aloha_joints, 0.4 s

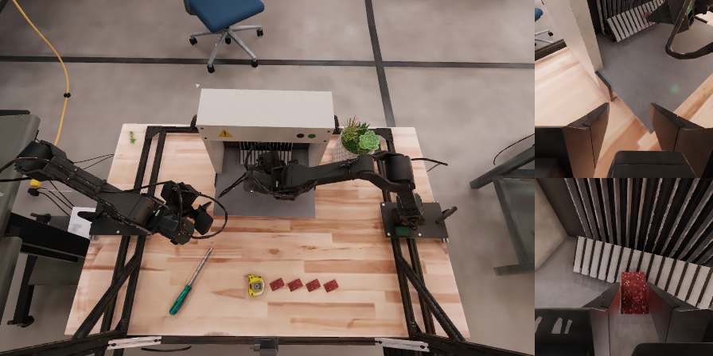R joints -4 122 88 -31 48 58, 160 7 119, 76 23 -61, 29 -96 -1, 25. L joints -23 67 36 -39 -46 -64, 26 205 136, 58 -50 -65, -65 -76 0, 42. Camera -257 7 932, 41 0 -91, 1 -100 1
[-0.407, 1.174, 0.633, -0.687, -0.811, -1.120, 0.53, -0.066, 2.129, 1.542, -0.549, 0.833, 1.016, 0.32]

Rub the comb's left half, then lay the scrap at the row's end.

[-0.407, 1.174, 0.633, -0.687, -0.811, -1.120, 0.54, -0.087, 2.182, 1.576, -0.515, 0.823, 0.980, 0.00]
